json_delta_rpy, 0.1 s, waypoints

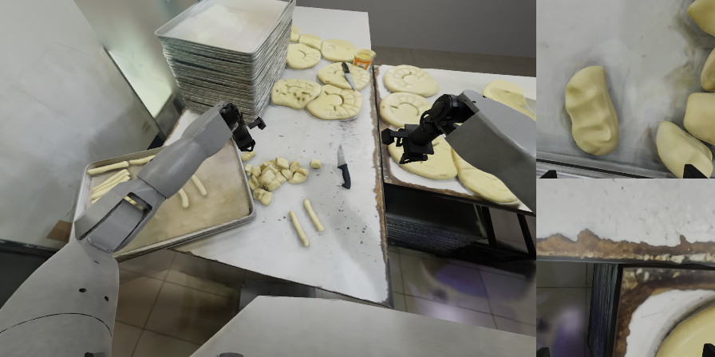R 572 -377 251, 13 -5 -99, 99 -9 13, 66. L 684 176 136, 20 -20 -96, -87 -48 -8, 56. Base. Head 2 60. Camera 156 65 765, 50 2 -87, 4 -100 0

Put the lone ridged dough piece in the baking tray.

{"right": {"position": {"x": -0.4, "y": 0.3, "z": -0.6}, "rotation": {"roll": 0.1, "pitch": 0.5, "yaw": 0.5}}, "left": {"position": {"x": 11.8, "y": 7.6, "z": 9.4}, "rotation": {"roll": -0.8, "pitch": -0.8, "yaw": 3.6}, "grip": 0.63}, "base": {"forward": -0.2, "left": 0.1, "turn_left": 0.0}, "head": {"pan": -0.2, "tilt": 0.0}}
